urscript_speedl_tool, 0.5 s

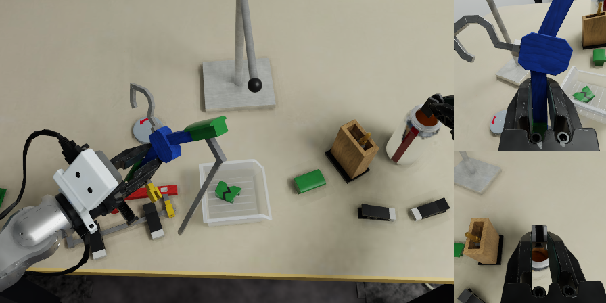R 288 520 343, -44 48 76, 86 0 51, 14. L -94 528 271, 74 11 67, 63 22 -74, 14. Camera 670, 0 89 46, 100 0 0

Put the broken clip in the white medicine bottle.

speedl(in_tool([-0.022, 0.001, 0.011, 0.00, 0.00, 0.00]), a=5) # right
rq_move(255) # right
speedl(in_tool([0.000, 0.000, 0.000, 0.00, 0.00, 0.00]), a=5) # left
rq_move(255) # left
